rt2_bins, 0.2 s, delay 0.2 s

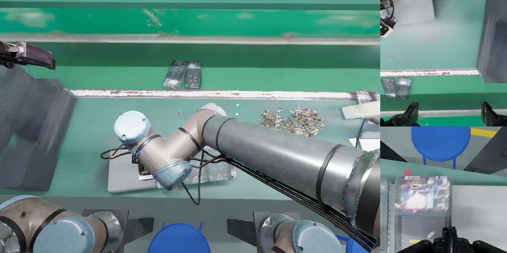R 240 132 75, -1 0 -100, -13 99 0, 5. L 376 361 431, 47 0 -88, 3 100 2, 88. Camera 69 1 764, 42 1 -91, 1 -100 0

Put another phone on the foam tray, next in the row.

0 128 127 125 128 128 128 248 128 128 128 128 128 128 0
